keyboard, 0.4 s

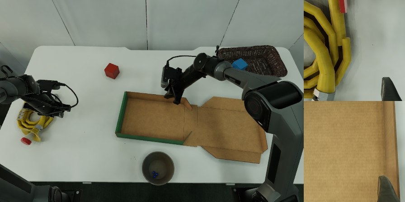R 65 663 408, -49 87 4, 12 2 99, 29. L -379 667 311, 0 100 6, 100 1 -5, 29. Camera 750, 0 87 49, 100 0 0

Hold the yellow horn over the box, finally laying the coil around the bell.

L> a47 w7 q1
